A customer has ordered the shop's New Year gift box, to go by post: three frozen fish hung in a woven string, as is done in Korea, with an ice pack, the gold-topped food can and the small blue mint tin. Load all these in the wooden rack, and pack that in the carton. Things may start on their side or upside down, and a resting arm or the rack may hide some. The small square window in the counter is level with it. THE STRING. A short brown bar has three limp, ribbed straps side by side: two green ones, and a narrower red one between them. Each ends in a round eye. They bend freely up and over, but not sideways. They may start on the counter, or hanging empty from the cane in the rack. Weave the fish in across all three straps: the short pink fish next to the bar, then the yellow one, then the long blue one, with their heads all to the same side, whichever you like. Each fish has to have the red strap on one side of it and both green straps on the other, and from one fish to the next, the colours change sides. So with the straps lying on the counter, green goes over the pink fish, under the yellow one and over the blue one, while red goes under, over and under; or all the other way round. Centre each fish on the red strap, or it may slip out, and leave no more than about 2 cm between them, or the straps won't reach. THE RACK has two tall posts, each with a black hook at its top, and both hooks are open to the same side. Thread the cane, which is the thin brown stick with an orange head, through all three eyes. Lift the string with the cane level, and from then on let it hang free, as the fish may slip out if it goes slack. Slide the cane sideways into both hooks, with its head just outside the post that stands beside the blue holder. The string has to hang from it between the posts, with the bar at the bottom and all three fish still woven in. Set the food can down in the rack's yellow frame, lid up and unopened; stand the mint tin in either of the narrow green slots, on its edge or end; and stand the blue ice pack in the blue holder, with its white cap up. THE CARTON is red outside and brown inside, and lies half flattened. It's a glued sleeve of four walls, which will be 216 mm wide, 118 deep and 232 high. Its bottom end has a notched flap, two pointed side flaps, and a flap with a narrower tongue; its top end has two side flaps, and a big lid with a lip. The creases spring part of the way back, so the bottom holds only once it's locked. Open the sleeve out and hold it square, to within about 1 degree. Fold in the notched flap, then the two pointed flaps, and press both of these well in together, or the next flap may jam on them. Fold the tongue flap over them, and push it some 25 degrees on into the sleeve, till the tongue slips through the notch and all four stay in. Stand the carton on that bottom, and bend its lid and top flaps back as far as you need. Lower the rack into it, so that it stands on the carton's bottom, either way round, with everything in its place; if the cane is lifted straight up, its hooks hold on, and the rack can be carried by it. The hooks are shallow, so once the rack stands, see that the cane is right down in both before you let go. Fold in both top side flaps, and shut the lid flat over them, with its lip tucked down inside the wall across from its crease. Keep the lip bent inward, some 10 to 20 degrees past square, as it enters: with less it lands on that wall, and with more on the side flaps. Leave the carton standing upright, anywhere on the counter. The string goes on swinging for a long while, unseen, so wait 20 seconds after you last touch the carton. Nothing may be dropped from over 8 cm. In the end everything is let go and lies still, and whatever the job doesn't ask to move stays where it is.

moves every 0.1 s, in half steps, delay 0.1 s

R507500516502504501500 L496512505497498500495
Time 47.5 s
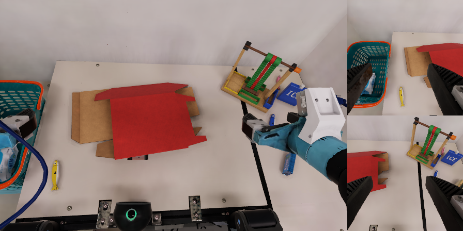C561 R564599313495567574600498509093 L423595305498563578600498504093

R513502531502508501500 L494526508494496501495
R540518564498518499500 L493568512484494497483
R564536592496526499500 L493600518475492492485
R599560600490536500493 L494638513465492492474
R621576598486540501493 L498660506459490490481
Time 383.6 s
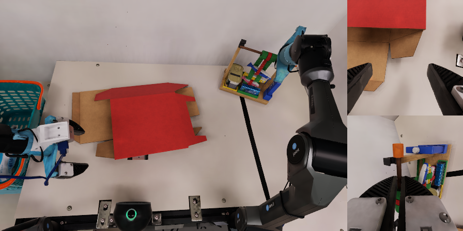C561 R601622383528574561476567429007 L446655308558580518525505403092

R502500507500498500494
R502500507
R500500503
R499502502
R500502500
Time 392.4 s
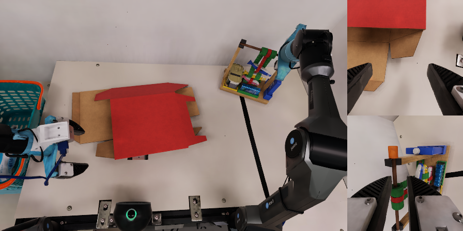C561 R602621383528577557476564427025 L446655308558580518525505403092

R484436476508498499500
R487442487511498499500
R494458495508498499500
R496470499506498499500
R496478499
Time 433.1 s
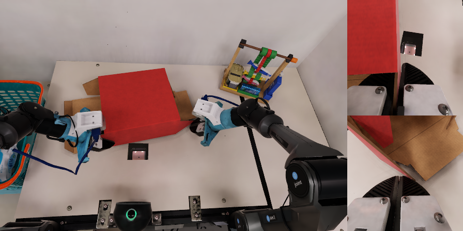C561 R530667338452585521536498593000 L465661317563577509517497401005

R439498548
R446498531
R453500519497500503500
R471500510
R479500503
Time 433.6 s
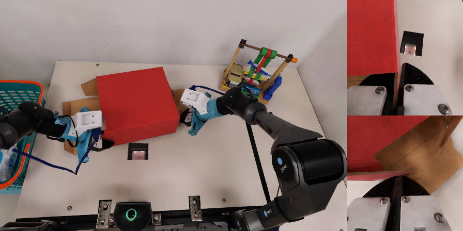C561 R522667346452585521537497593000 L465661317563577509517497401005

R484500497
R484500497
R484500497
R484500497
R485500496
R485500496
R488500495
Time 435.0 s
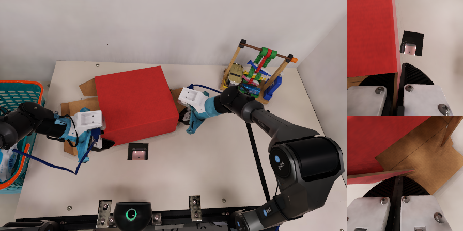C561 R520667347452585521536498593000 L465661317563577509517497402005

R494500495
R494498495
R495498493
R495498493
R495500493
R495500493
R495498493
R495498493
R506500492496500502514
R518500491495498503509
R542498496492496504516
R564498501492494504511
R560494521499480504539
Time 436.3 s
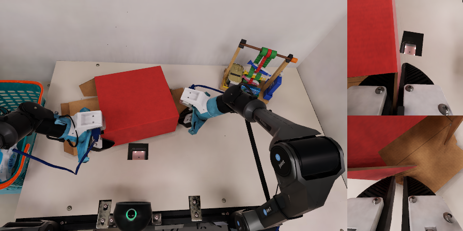C561 R522667345450585517535502594016 L465661317563577509517497402005

R543490533506464508534
R522488542511452509540
R513488547511448509538
R510490560515454507531
R514494571520460504515
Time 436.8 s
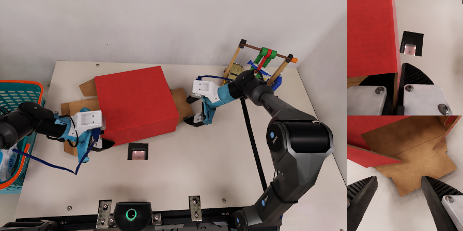C561 R526665354441581505509500600082 L465661317563577509517497402005

R517498558517470501505
R520500542513478500500
R520502519507488498500
R521504507503496497500
R520504501
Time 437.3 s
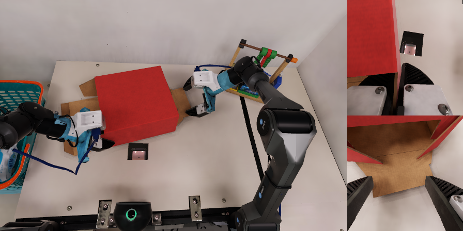C561 R526664363438578501491491599091 L465661317563577509517497402005

R520504501
R520504501
R519504502
R520504501
R520504501
R520504501
R520504501
R520504501
R517502501
R510502500
R504500501
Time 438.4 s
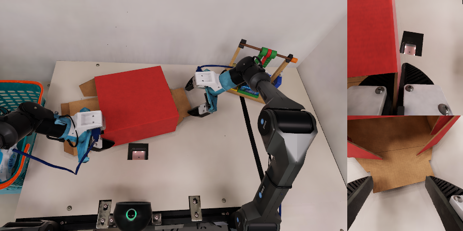C561 R528664364439579502491491599091 L465661317563577509517497402005

R501500498
hold
R491502505
R481502510
R466504516
R453504519
R449504515
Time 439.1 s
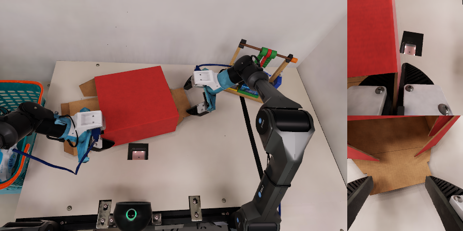C561 R525665365439579501490491599091 L465661317563577509517497402005

R450504513
R452506507502504501500
R452506505
R453504500
R450504495
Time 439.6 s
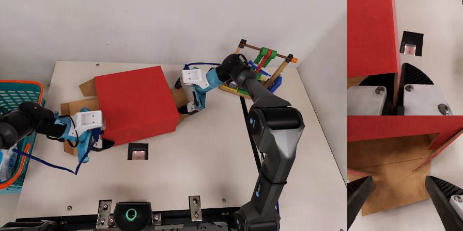C561 R517666366440580501489490599092 L465661317563577509517497402005

R446504489
R446500487
R445498485
R445496485
R447492482496502505500
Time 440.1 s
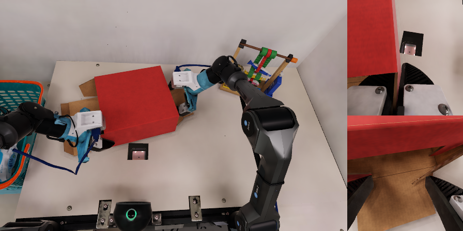C561 R510668365441580502490490599092 L465661317563577509517497402005

R450490479496500505500
R471488481496498505500
R490488484496498505500
R510488488496498505500
R529486493496498505500
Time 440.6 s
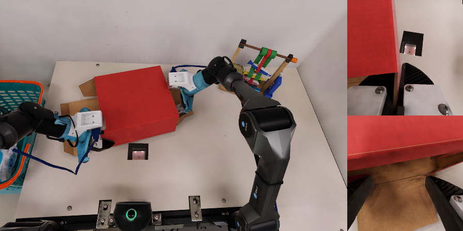C561 R507668364441581502490491599092 L465661317563577509517497402005

R544484497496498505500
R553484508
R556484517503502503500
R556484526506502502500
R546488523
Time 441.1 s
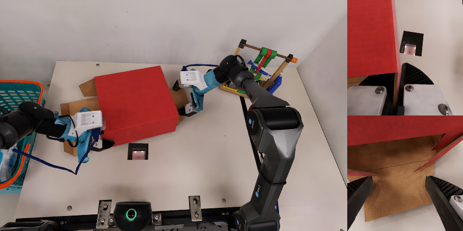C561 R517666365439579500490493599092 L465661317563577509517497402005

R536490517
R519496508
R509500502
hold
hold
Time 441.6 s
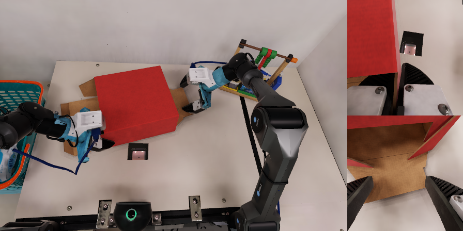C561 R523665367439579501491491599092 L465661317563577509517497402005

hold
R513496506504502498500
R524494512505506497500
R543486520511510496500
R556478526515512494500
R558472530517520498492 L503498503500498497496
R554472532516524503492 L505496504501498496496
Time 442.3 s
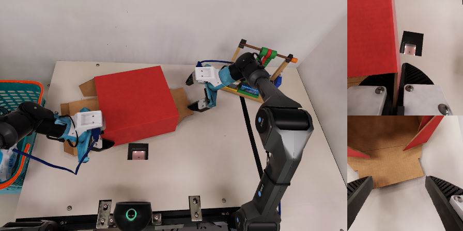C561 R529663370440580507495487599090 L465661317563577509517497402005

R543480530504544517460 L507496504502498494496
R531484528496560530460 L510496503503498490496
R527492520488570537460 L510498500503498490496
R528498513482572537460 L508500499503498490496
R522504505482560532460 L504502498502498494496
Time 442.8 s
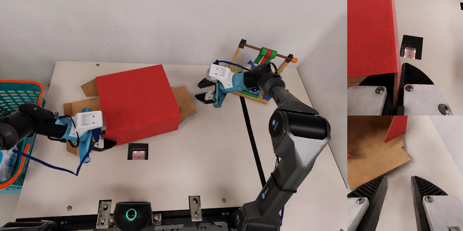C561 R538662374436572526528490595032 L467661317566574510517498401005

R517508498484550526476 L501504498501498496496
R505518497490530515495 L497504500
R499528494496514507500 L497504500
R494526495499504502500 L497502500
R491528492 L497502500
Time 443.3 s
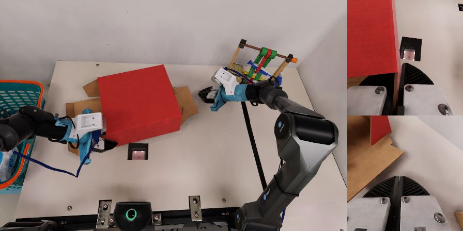C561 R540666372434567535550504586000 L467661316568573510515499401005

R492522494 L497502500
R495514496 L497502500
R496506499 L497502500
R494504501
R494504501
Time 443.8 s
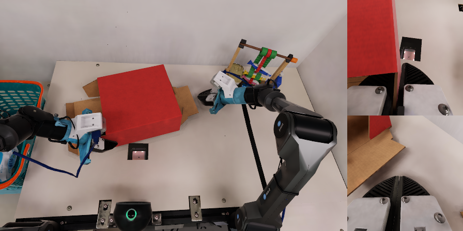C561 R540669372435567535551504586000 L467661316568572510516499401005

R496504499
R496504499
R496504499
R496504499
R496504499
R497502500
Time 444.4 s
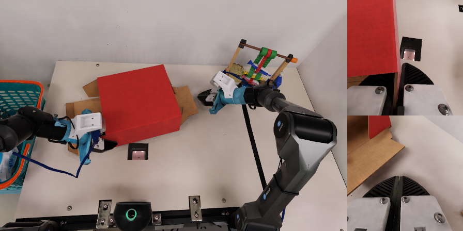C561 R540669371435567536551504586000 L467661316568572510516499401005

hold
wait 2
R494500501
R490500500
R481502495500502500500
R475502490
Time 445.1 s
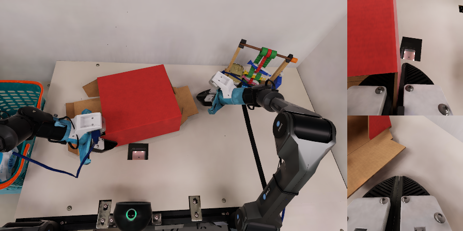C561 R539669371435567536551504586000 L467661316568572511517498401005

R470500486
R469494484
R469486487
R463482485502496501500
R458480473500480497500
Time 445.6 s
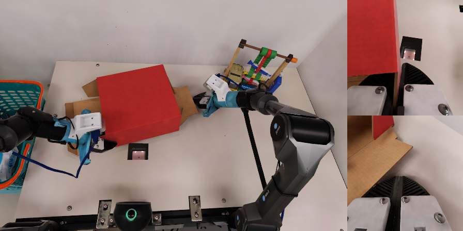C561 R535671370437568538554503584000 L467661316568572511518498402005

R455480460498466493500
R461476460499454486500
R462468464500446482500 L503498503
R468464482501458486500
R477466499502472491500
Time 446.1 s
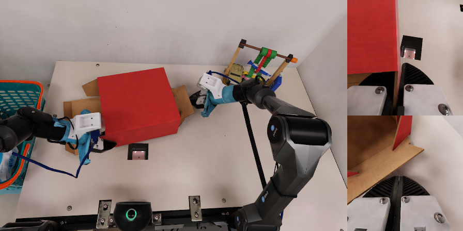C561 R530668367437573527538498593000 L466661316568573511518498402005

R482478500500486497500
R484484494499492502500
R485490490497494503500
R485490490497494503500
R485490490497494503500
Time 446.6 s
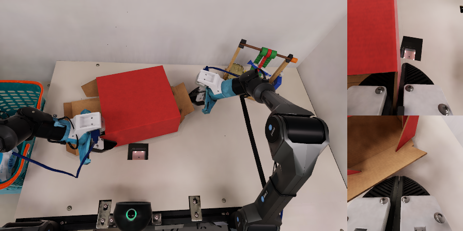C561 R529665368438575523528494596000 L467661317568572511518497402005

R485490490497494503500
R485490490497494503500
R485490490497494503500
R485492490497496503500
R486492491
R488494490
R488494490
R489494491
R488494490
R486494491
R489494491
R488494490
R488494490
R488494490
R485494490495496503500 L500500500
R482496488495494503500 L497502500500502503496
R479496485496492505500 L497504500499502504496
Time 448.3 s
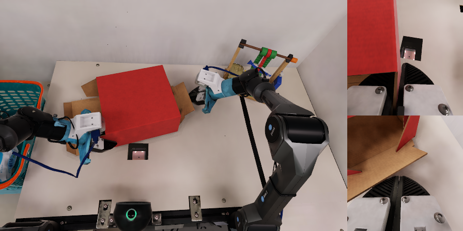C561 R529665368438575523527494596000 L467661317568572511518498402005

R474498484496490505500 L498506499498500506496
R470498480496486505500 L500506497498500506496
R467496478495484506500 L500506497498500506496
R462492474495480506500 L498506499498498506496
R457486470494476508500 L498506499
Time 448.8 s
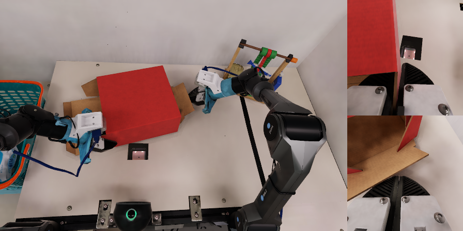C561 R528666368437575520524494597000 L467661317567574509517498401005

R461484478495478506500
R474486491499482504500
R482494500502490501500
R486500507
R492502506
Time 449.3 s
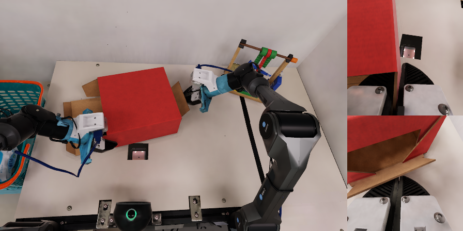C561 R522663365432573510512497599000 L467662317565575509516498401005

R496504505
R499504504
R499502504
R501504506
R501504506
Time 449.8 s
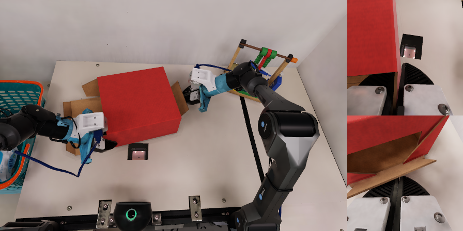C561 R521663365432573510511497599000 L467662317565575510517498401005

R501504506
R502502504
R502502504
R502502504
R502502504
R502502504
R502502504
R497500503
R496496502
R491492498
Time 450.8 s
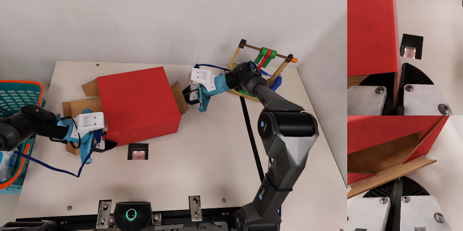C561 R521663365433573510511496599000 L467662317565575510518498402005

R487488497
R485486496
R485482496
R488482495
R491482495
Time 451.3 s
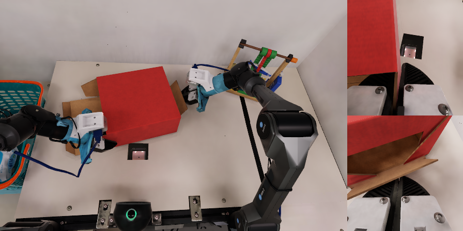C561 R519663365433574510511496599000 L466662317565575510518498402005

R491484495
R493484496
R493484496
R493484496
R493486496
R493484496
R495486496
R495486496
R495488496
R497488497
R497488497
R497488497
R497488497
R497488497
R497490497
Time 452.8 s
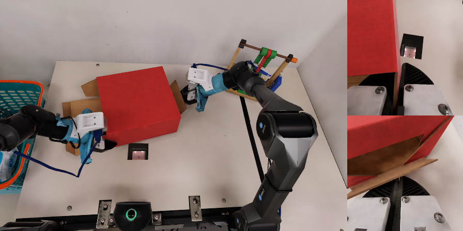C561 R519662365434574511511496599000 L467662317565575510518498402005

R497492497
R497496497
R497498497
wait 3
R493496496
R488494495
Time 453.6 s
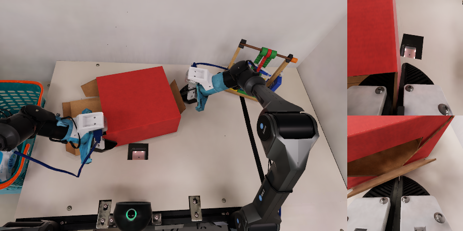C561 R518661365433574511512496599000 L467662317565575510518498402005

R485492493
R484492494
R488496495
R494500498
hold
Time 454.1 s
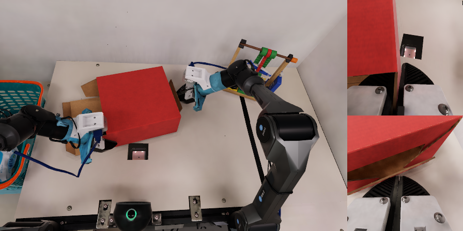C561 R516659364433574511511496599000 L467662317565575510518498402005

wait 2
R494500501
R490500500
R484498497
R483498496
R487498497
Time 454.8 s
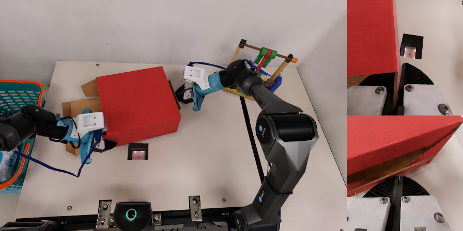C561 R515659363433574511511496599000 L467662317565575510518498402005

R493500499
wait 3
R493500499
R490500500
R487500497
R485500496
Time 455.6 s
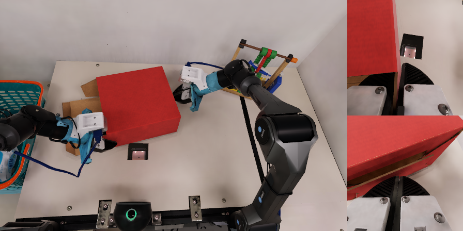C561 R513659363433574511511496599000 L467662317565575510518498402005

R490500497
R494500498
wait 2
R493500499
R490502500
R487502497
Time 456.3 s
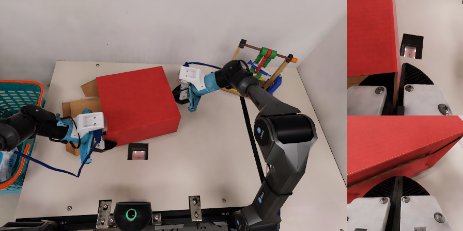C561 R511659362433574511511496599000 L466662317565575510518498402005

R485502496
R488502495
R491502495
R492502494
R491502492
